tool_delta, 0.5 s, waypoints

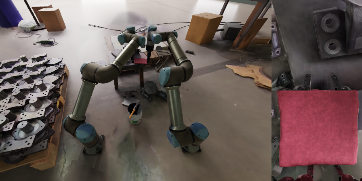R 133 621 1070, -5 100 -1, 9 1 100, 31. L -26 617 1051, 5 100 -1, 8 1 100, 30. Camera 954, 0 71 71, 100 0 0

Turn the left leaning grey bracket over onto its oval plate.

R491487458499501500499 L500488460500499501501
